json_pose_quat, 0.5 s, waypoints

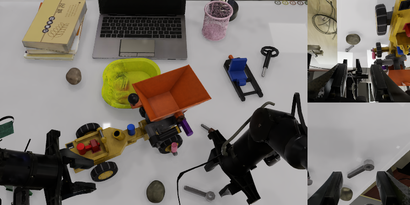R 254 -183 59, -7 29 -95, -91 -41 -6, 46. L 230 89 147, 17 -71 -68, 98 18 5, 30. Camera 6 -37 726, 56 -1 -83, -1 -100 0
{"right": {"position": [0.254, -0.183, 0.059], "rotation": [0.107, -0.833, 0.531, 0.107], "gripper": 0.046}, "left": {"position": [0.230, 0.089, 0.147], "rotation": [0.321, 0.594, 0.699, -0.237], "gripper": 0.030}}

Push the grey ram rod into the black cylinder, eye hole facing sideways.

{"right": {"position": [0.238, -0.183, 0.050], "rotation": [0.089, -0.820, 0.547, 0.143]}, "left": {"rotation": [0.321, 0.595, 0.698, -0.236], "gripper": 0.031}}
